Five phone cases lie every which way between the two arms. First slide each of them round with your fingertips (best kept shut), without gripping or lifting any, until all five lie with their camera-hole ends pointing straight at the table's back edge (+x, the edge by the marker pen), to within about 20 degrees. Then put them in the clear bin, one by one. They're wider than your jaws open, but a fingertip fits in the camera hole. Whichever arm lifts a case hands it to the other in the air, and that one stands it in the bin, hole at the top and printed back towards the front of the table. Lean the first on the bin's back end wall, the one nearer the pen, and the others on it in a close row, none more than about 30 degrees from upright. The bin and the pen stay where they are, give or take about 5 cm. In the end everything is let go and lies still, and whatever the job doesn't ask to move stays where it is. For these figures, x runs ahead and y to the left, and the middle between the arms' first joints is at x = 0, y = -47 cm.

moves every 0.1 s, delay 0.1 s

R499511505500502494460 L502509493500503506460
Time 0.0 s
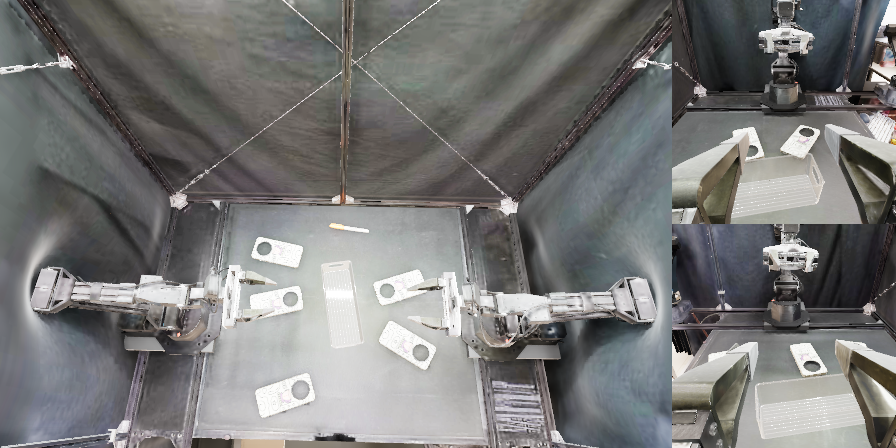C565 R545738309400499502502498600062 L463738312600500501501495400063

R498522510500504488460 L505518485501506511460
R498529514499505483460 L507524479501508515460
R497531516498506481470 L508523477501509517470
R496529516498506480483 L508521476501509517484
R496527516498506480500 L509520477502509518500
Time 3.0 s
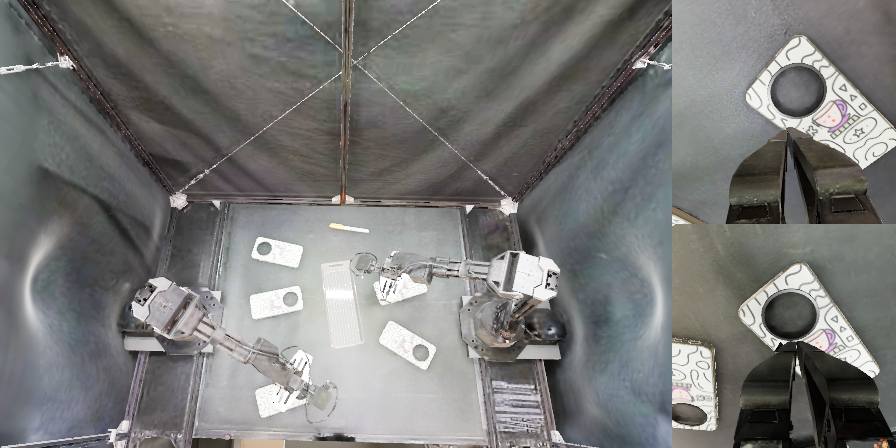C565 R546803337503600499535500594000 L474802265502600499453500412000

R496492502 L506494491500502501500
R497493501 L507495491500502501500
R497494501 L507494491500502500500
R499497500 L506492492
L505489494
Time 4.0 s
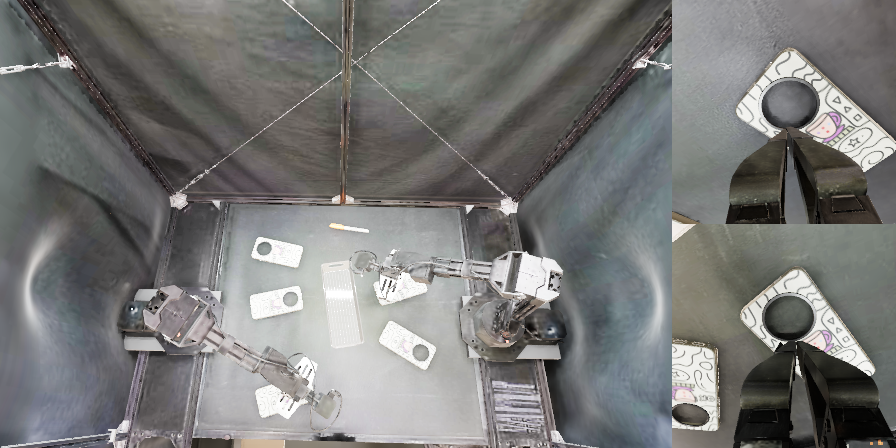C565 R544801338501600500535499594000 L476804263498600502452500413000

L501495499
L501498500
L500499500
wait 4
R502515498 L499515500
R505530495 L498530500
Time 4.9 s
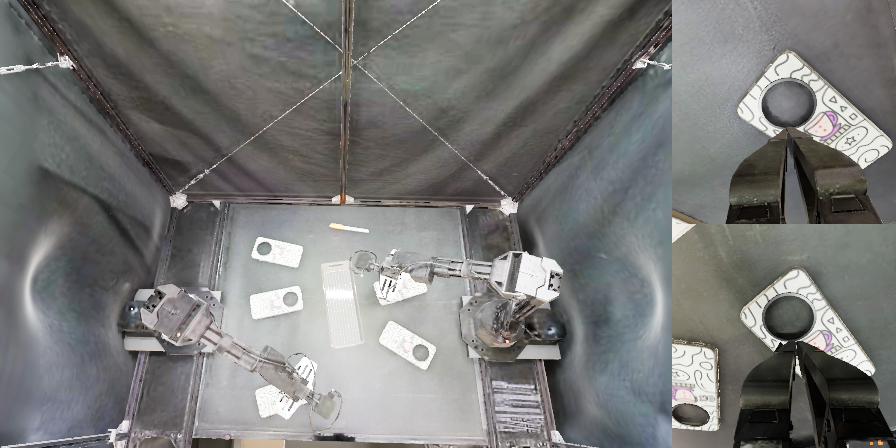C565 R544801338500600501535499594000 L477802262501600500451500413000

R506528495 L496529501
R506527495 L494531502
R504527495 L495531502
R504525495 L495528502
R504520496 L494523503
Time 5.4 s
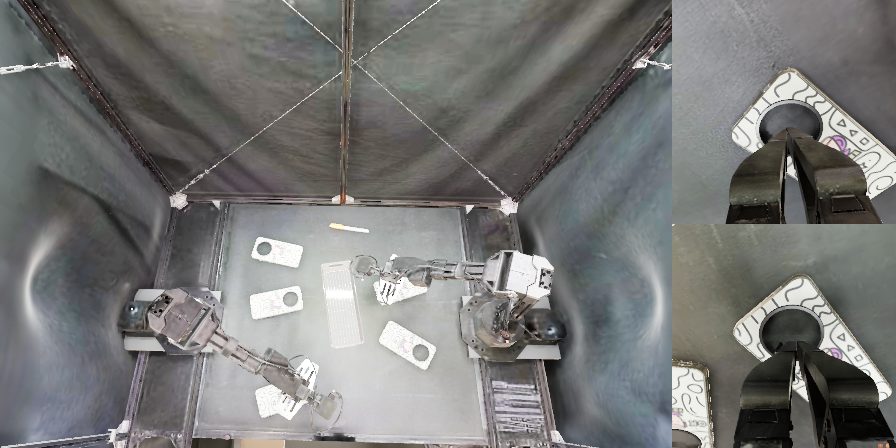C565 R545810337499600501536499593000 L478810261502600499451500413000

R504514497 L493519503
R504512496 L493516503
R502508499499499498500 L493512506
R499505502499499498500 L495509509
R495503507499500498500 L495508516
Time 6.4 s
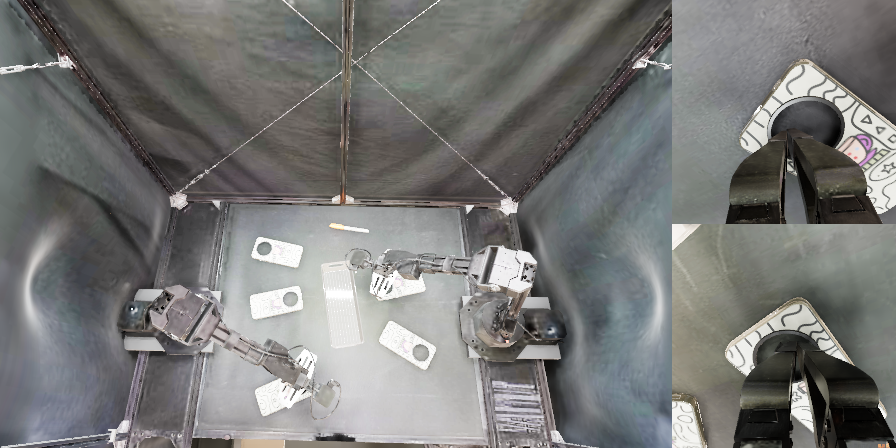C565 R540814345500600500542500591000 L475814271501600499454500411000

R493502535500508500500 L480505537501493502500
R496502536499509500500 L477506536501494502500
R499502536499509499500 L475506535501494502500
R501502536500509499500 L473506534501494502500
R506502535500508499500 L470507532501494502500
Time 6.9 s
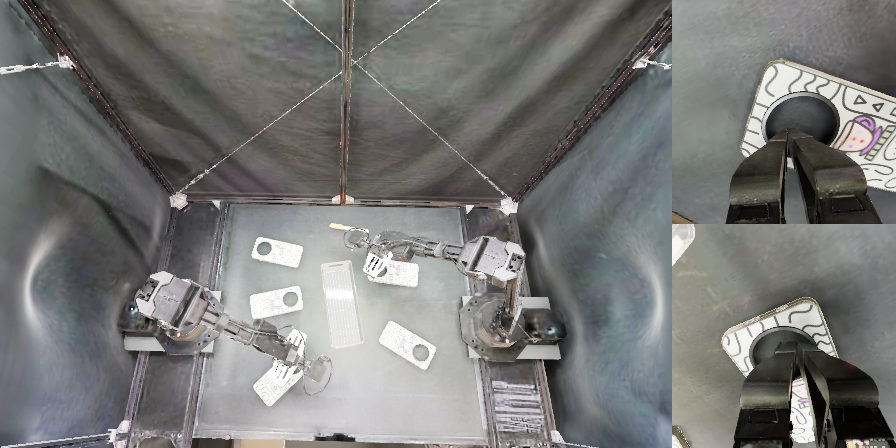C565 R539814360501600500554500584000 L467814284502600499461500408000

R508502534500508500500 L468507531501494502500
R513503534500509500500 L466508528501494502500
R515503533499509500500 L464508527501494503500
R518502531500508500500 L463508524501494503500
R521503529500508499500 L462507522501494503500
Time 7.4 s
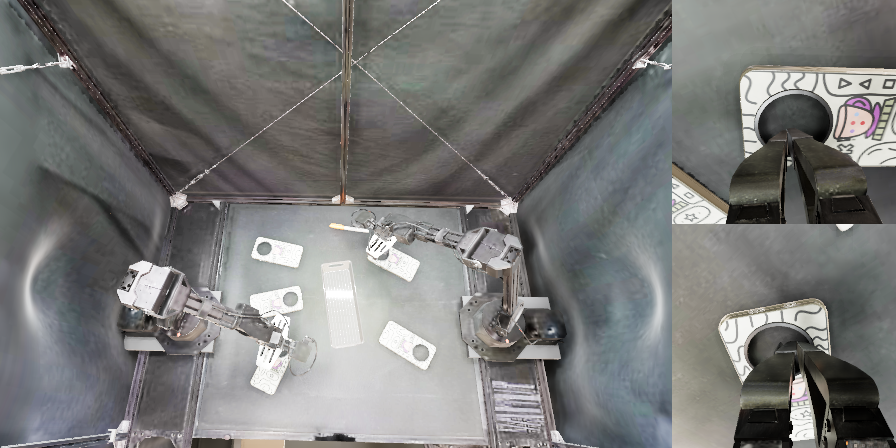C565 R544814374500600500565500576000 L456814294502600499468500405000

R526503525500508499500 L460507519501494503500
R529503521499508500500 L458508517501493503500
R532502519499508500500 L459508514501493503500
R533499517500508500500 L459507512500493503500
R534499514500508499500 L464508510500494504500
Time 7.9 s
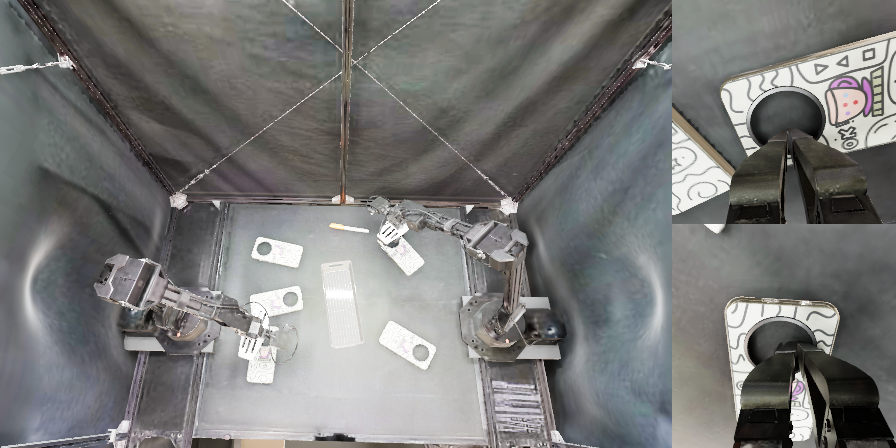C565 R556815383501600500575500566000 L442814299503600499474500403000

R535500512500508500500 L470507508501495504500
R536500509500508500500 L482505506501496504500
R536500506500508500500 L491504504501497504500
R537500503500508500500 L493492504501498504500
R537501500500508500500 L494479504501498504500
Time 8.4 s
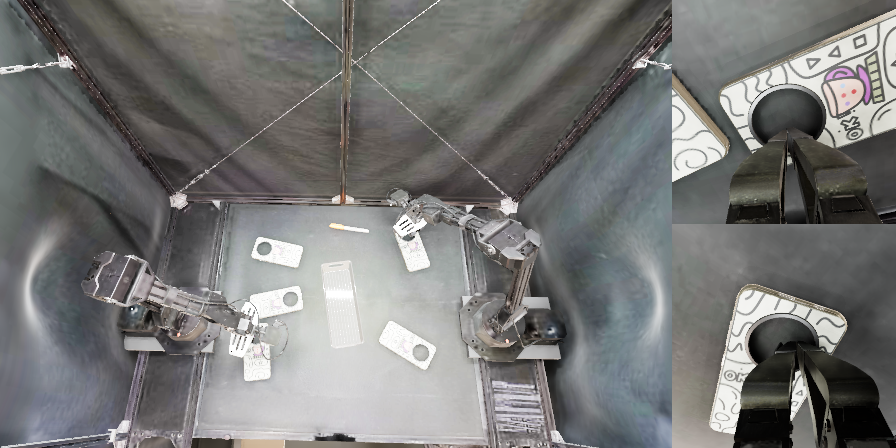C565 R570815387501600500583500556000 L437813300502600499477500403000

R536501498500508500500 L496478516501495503500
R535501496500507500500 L498484527501492503500
R529501496500505500500 L499493536501489503500
R524501495499504499500 L500498539500489503500
R511499497 L499501540500489503500
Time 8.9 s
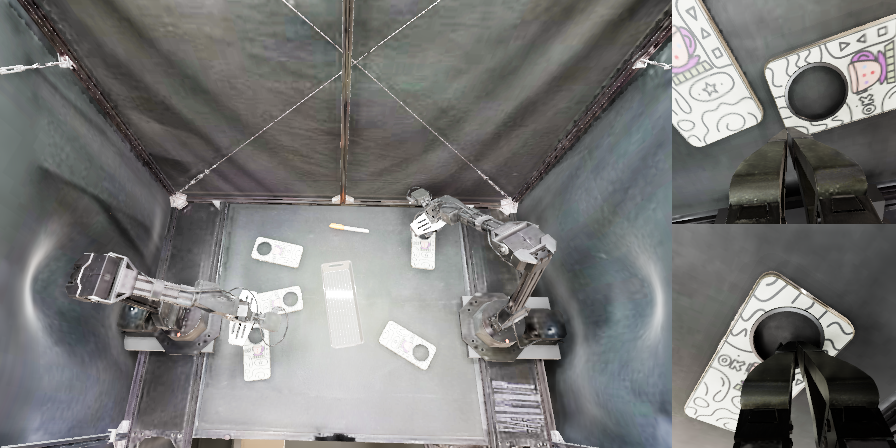C565 R583815386500600500589500546000 L437805310502600500486500401000

R502497499 L499502540500489503500
R499485499 L498502538500489503500
R499473500 L499503538500489503500
R498464502 L498503538499489503500
R498463502 L498503538499489503500
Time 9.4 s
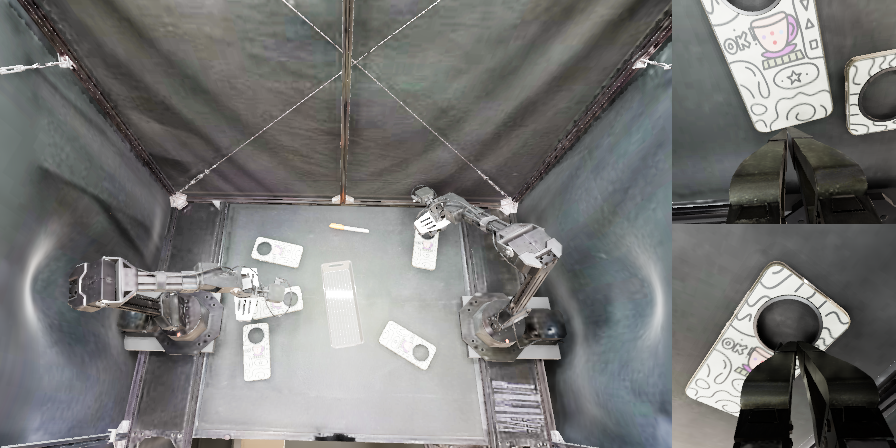C565 R585808385501600498589499546000 L439803327503600501501501400000

R498475502 L498503538499489503500
R498487502 L498503538499489503500
R499496502 L498503538499489503500
R498497502 L498503537498489503500
R499498501 L499504537498489503500
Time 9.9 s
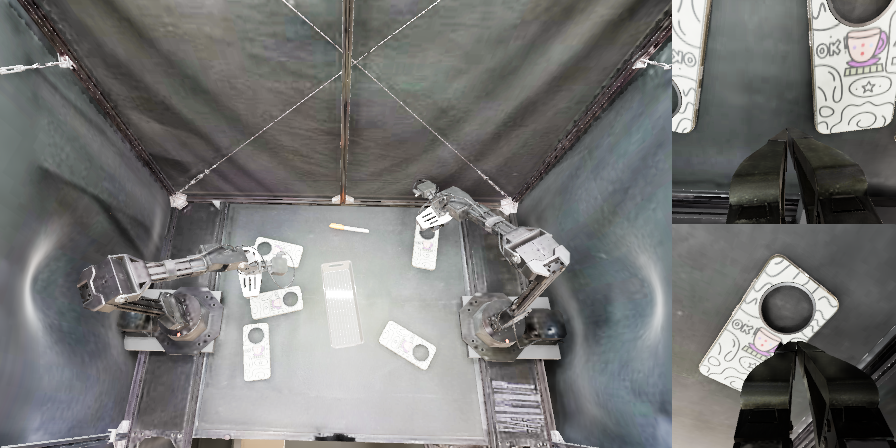C565 R584802386501600499589499546000 L440801343502600501516501401000

L498504537498489503500
L498503538498489502500
L498504537498490502500
L497505524498493502500
L498505521498493502500
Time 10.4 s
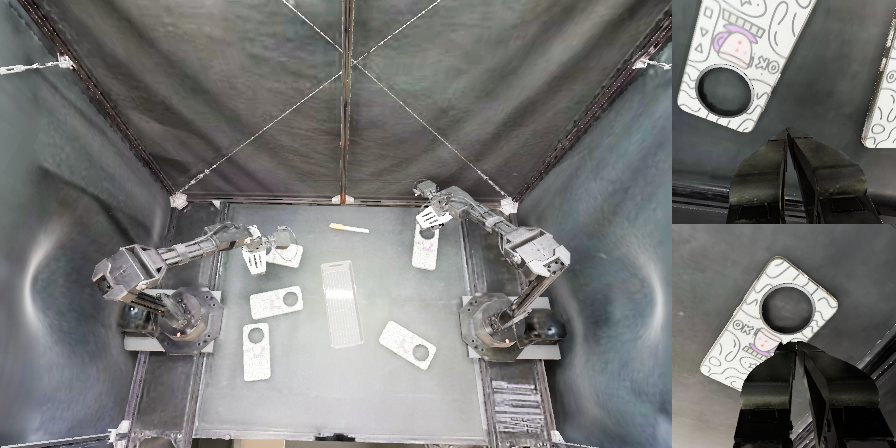C565 R584802386501600499589499546000 L441800358502600502529501404000

L498505521498494502500
L498505522498493502500
L497506516498494502500
L497506513498495502500
L497507511498495502500
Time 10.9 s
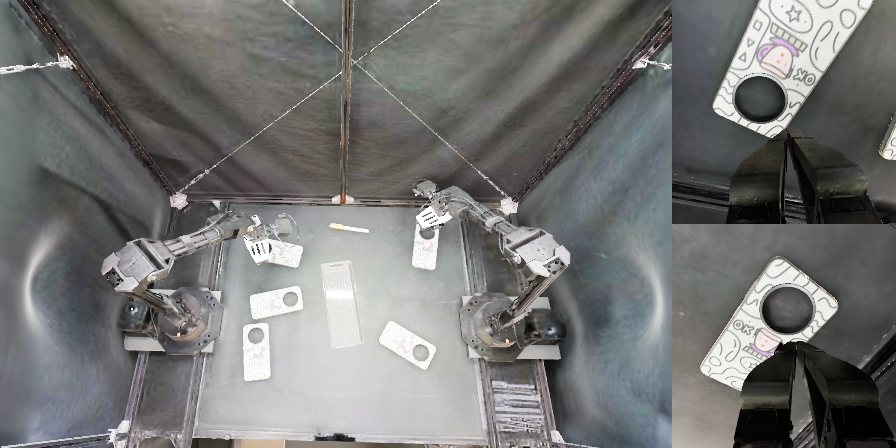C565 R584802386501600499589499546000 L441800365502600502534501406000

L496507511498495502500
L496506510498496502500
L496506510498496502500
L497506510498496502500
L496507509498496502500
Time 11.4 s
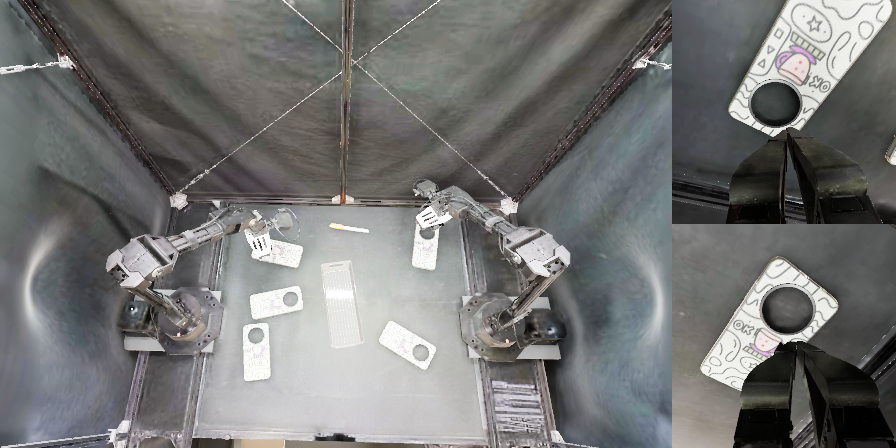C565 R584802386501600499589499546000 L442799370501600502538501407000

L496507507498496502500
L495507504498497502500
L496507502498497502500
L496507501499497501500
L496507501499498502500
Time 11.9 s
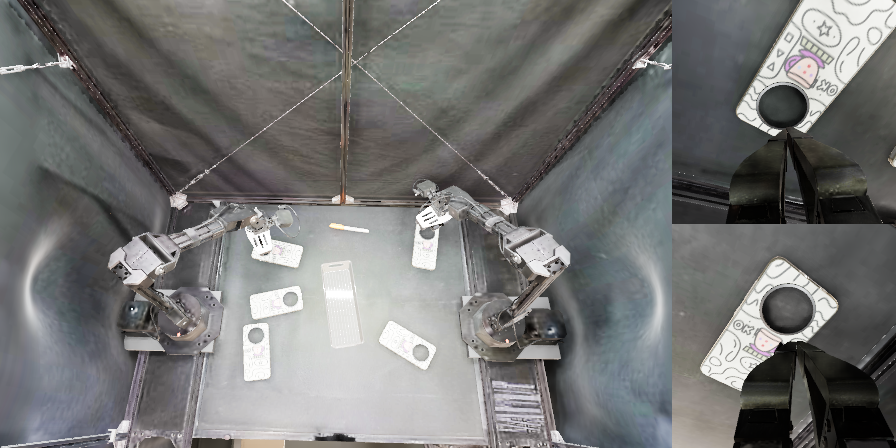C565 R584801386501600499589499546000 L442799371501600501539501408000

L496507501498498502500
L496506500
L498503500
hold
hold
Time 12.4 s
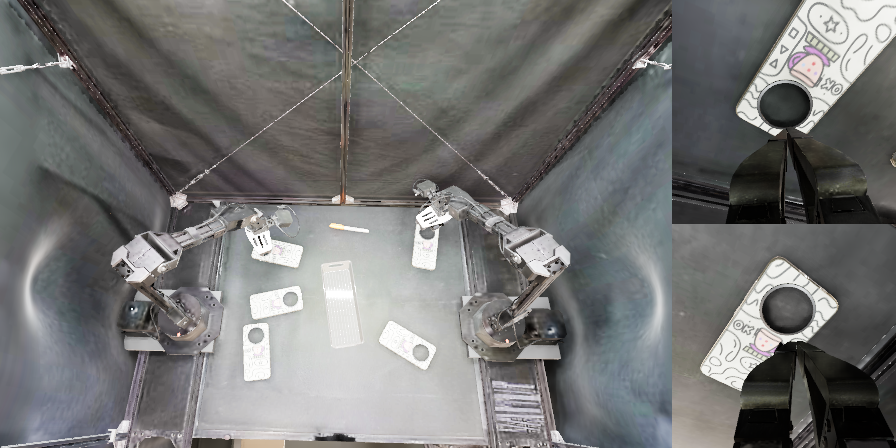C565 R584801386501600499589499546000 L441801371499600500541500409000

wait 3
R496501488500496500500 L500499501500492499500
R492500478500492500500 L500500501500483499500
R488501467500488500500 L501499501500478499500
R487502463499486500500 L501499501500478499500
R488503462499486500500 L502499501500478499500
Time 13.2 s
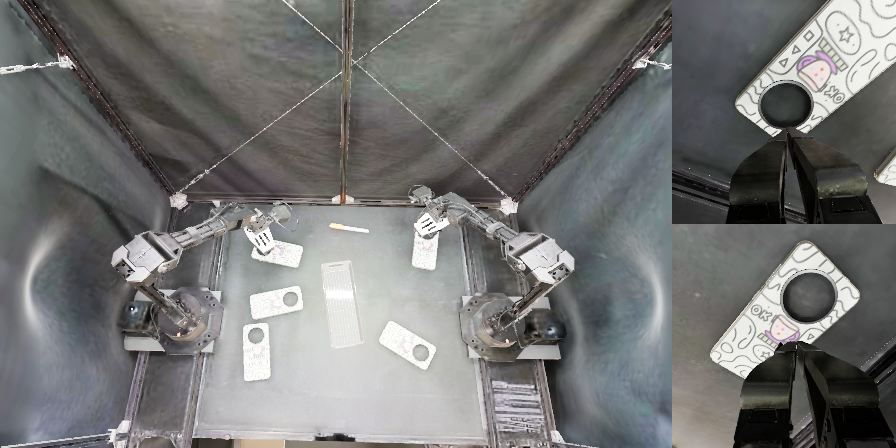C565 R581801379500600500584499554000 L441801371500600500559500419000

R489503462499486499500 L502499501501478499500
R488503462499486499500 L499513499501486500500
R489504461499486499500 L497527496500495500500
R489504461499486499500 L496533494
R490504462499485499500 L495532494
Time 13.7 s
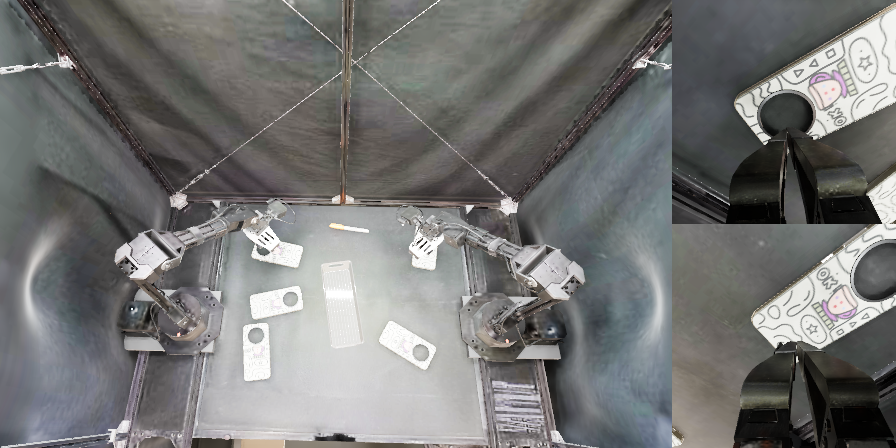C565 R573800363500600501570499571000 L441807372501600501576500435000

R490504462499485499500 L496524495
R490505462498486499500 L496518495
R490505462498486498500 L496512495
R490505462499486498500 L496509495
R491505462499486498500 L497505498
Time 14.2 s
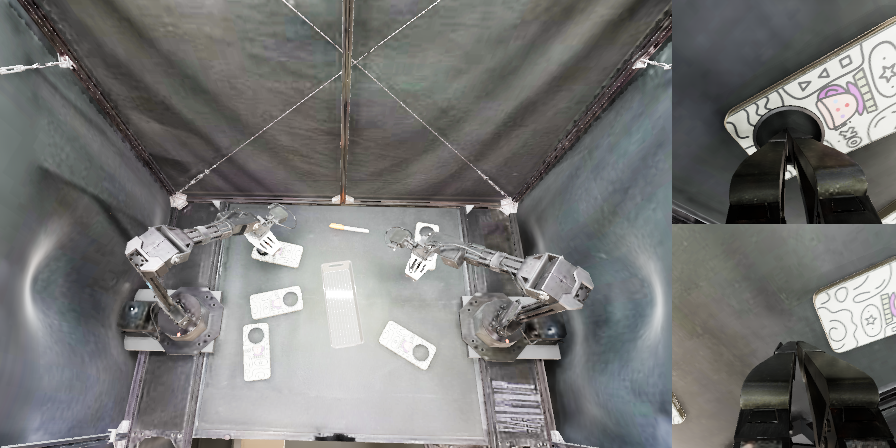C565 R566800348499600501553499585000 L441813372501600501576500435000

R491504463499486498500 L498503501
R492505463499487498500 L498500507
R492505463499487498500 L500498512
R492505463499487498500 L502498517500499500500
R492505463499487498500 L503499520500498500500
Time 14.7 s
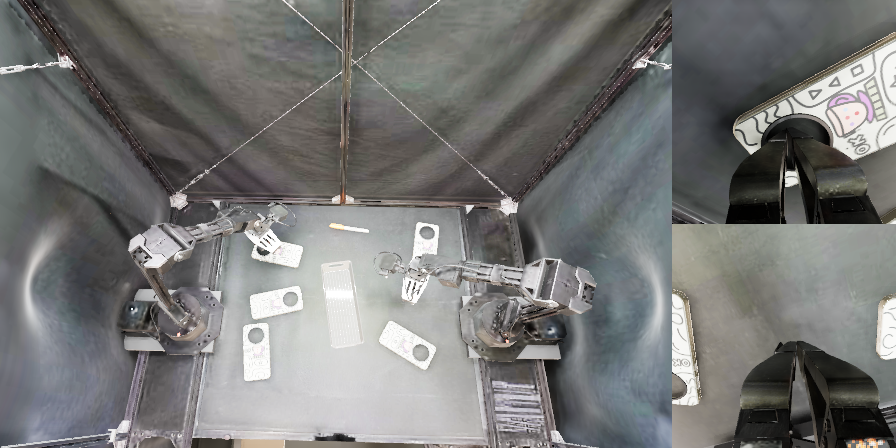C565 R560800333499600501533499594000 L441813375500600500577500436000

R492505463499487498500 L506498521500498500500
R492505463499487498500 L509498520500498500500
R491505465500488498500 L509498516
R490504468500488498500 L508499513501499499500
R493504480500493498500 L503497507
